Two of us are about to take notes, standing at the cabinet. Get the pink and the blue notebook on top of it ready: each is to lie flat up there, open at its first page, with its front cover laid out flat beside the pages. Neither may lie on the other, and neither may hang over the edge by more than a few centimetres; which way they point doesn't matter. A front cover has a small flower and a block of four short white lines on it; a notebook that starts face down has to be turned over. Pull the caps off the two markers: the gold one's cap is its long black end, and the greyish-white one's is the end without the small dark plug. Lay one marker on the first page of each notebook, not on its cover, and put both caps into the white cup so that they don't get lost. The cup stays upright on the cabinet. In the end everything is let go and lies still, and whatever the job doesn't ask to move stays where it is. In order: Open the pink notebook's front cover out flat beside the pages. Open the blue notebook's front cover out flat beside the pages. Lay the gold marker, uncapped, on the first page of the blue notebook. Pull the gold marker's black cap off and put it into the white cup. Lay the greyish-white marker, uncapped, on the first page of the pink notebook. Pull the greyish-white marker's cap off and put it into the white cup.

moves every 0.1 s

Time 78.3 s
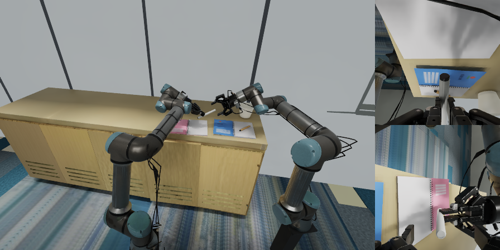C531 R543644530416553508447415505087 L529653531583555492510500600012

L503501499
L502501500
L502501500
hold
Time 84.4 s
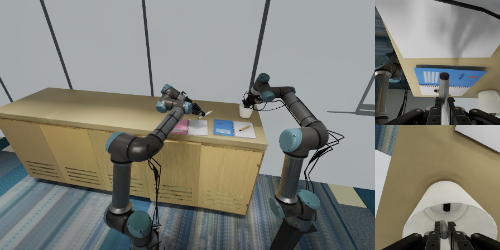C531 R618665584490591541403500475014 L529653531583554491510500599012

R498513503
R498507501
R499504501
R499502500
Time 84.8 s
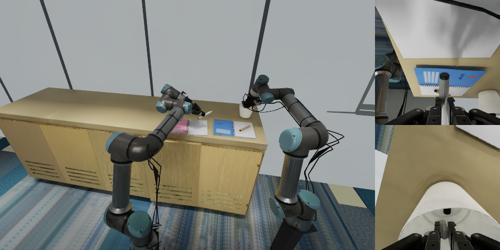C531 R618668584490591541403500475014 L529653531583554491510500599012

hold
hold
hold
R499501500500500500514
R499500500500500500508
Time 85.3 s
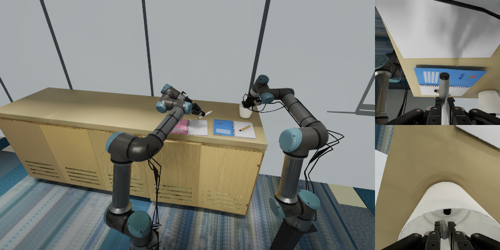C531 R617669584490591541403500475014 L529653531583554491510500599012

R499500500500500500508
R499500500500500500508
R499500500500500500507
hold
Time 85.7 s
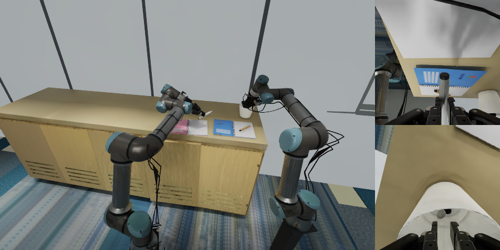C531 R617669584490591541403500475022 L529653531583554491510500599012

hold
hold
hold
hold
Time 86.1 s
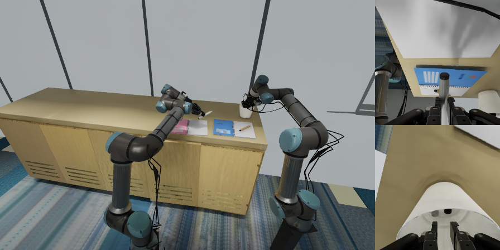C531 R617669584490591541403500475022 L529653531583554491510500599012

R501485495
R503455482
R506426467
R507418461
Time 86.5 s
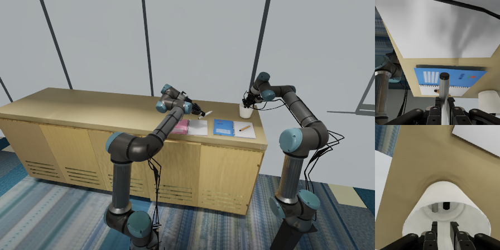C531 R618661581490591541403500475022 L529653531583554491510500599012

R506433467
R504456477
R503475486
R502487493
